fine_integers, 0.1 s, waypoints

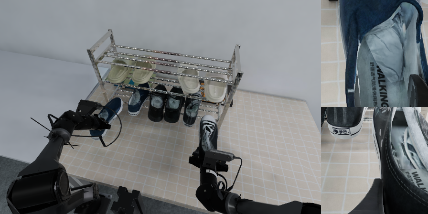R 279 -122 136, 91 0 -41, 1 -100 3, 76. L 288 356 155, 59 -11 -80, -8 -99 8, 10. Camera -96 -20 789, 65 18 -74, 27 -96 0
27898,-12183,13645,26221,434,16950,7580,28815,35622,15530,28894,-732,9595,1024

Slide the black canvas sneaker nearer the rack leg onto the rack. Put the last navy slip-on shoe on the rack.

27890,-12193,13631,26156,347,16965,3512,29008,35676,15523,28897,-628,9636,0
